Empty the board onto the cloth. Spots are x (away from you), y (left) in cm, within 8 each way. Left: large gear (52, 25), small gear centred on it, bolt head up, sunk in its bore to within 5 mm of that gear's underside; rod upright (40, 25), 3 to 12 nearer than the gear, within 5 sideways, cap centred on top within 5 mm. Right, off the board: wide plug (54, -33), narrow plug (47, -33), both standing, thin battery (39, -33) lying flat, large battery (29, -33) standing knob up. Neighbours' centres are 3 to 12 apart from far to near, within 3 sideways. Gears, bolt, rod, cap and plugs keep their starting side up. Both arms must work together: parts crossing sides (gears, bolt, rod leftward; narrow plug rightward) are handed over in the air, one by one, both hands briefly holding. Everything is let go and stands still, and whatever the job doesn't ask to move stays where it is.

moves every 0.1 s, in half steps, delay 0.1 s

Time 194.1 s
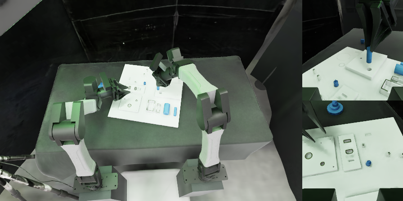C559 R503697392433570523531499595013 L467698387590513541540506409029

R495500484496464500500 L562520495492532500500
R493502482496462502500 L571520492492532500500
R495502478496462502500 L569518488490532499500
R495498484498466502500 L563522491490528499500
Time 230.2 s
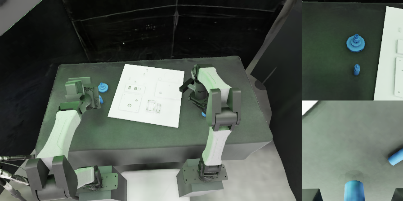C559 R569709357517597481570501572029 L422690362495570571600501507061

R524518507491488485500
R520518507493490488500
R516520507495492490500
R512522507496494492500
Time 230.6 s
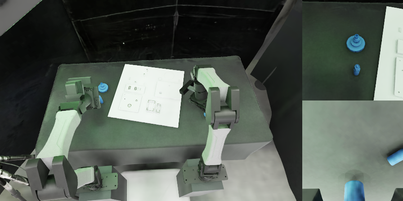C559 R571710357522595479567501574029 L422690362495570571600501507061

R510528505496494494500
R508526504496494494500
R508524506496496496500
R508520508498496496500
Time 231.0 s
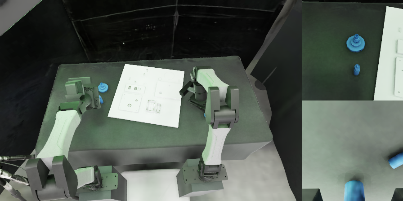C559 R571712357522595479567501574029 L422690362495570571600501507061

R508518508498496496500
R506516506498496496500
R506514504496496496500
R506512502496496496500
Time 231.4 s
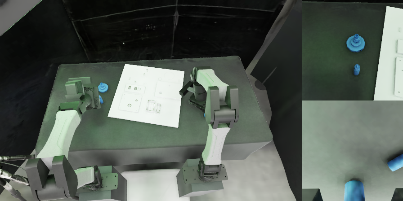C559 R571713357522595479567500574029 L422690362495570571600501507061

R508512502496496496500
R508512502496496496500
R506510502496496496500
R504506502
R502504502
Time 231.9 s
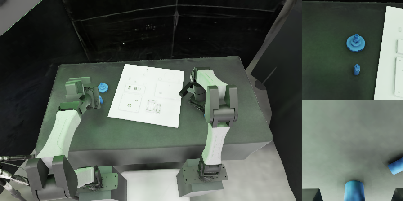C559 R572714357524595478566501575029 L422691362495570571600501507061

hold
hold
hold
hold
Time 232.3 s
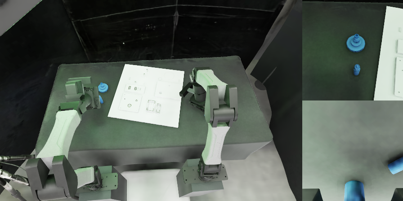C559 R572714357525594478566500576029 L422691362495570571600501507061

R498502502502500500519
R498502502502500500519
R498502500500500500514
hold
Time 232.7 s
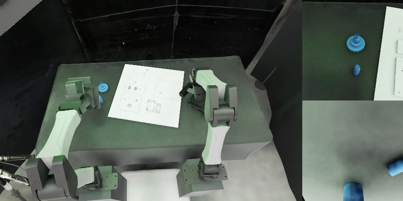C559 R572715358525594479565500576049 L421690363495570571600501507061

R498496498
R498494498
R500494498
R500478498
R500460498
R500442498502502502500
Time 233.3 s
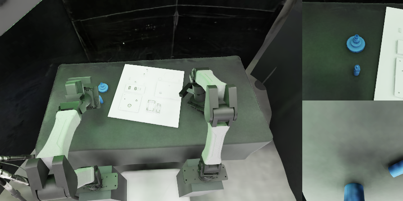C559 R572715357525594477565501576049 L421690363495570572600501507061

R498428504506502504500
R496424504511508511500
R496420502517514515500
R494422500525520521506
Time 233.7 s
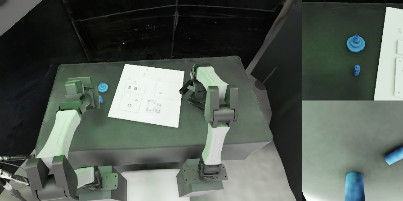C559 R571707358523595478566501575049 L421690363495570572600501507061

R494426498529524526506
R492430498530528528508
R488432501532528528500
R488444503529524524505
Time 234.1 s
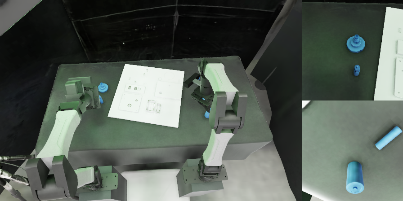C559 R571698358509599488574501567057 L421690363495570572600501507061

R490452505523520517500
R492466506515514511500
R494474504512510509500
R496478504510508505500
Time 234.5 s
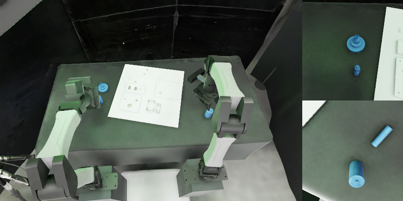C559 R570695357503600493578502563059 L421690363495570572600501507061

R500478504510506503500
R502476502510506503500
R502476502510506503500
R502478504510504503500
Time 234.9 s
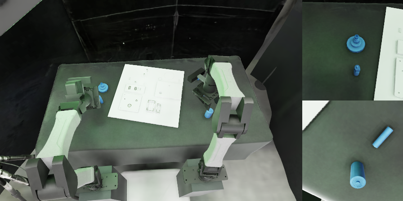C559 R570694357502600494578502562059 L421690363495570572600501507061

R502484504506504500500
R500494502
hold
R500504498
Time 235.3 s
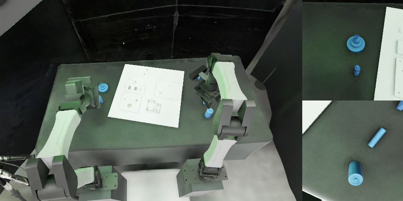C559 R570692358501600498580500561059 L421690363495570572600501507061

R500504498
R500504498
R500504498
R500504500
R500504500
R500504500
R500504500
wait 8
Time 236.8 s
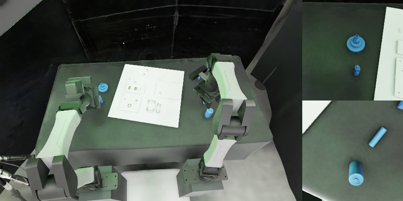C559 R570692358501600497580501560059 L421690363495570572600501507061

hold
hold
hold
hold
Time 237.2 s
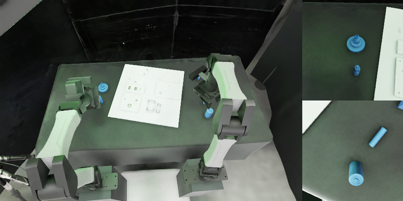C559 R570692358501600497580501560059 L421690363495570572600501507061

done
